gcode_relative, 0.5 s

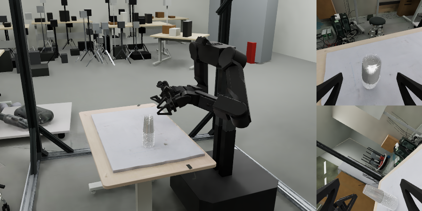R 363 -95 245, 95 26 19, 28 -40 -87, 99. L 434 176 233, 85 -30 -43, -33 -95 0, 90. Camera 984 1690 847, -32 -88 -34, -94 34 0

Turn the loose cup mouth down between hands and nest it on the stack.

T1 G91 G1 X0.0 Y0.0 Z0.0 A0.0 B0.0 C0.0 S99.8
T2 G91 G1 X-2.4 Y1.3 Z2.6 A0.0 B0.0 C0.0 S90.4
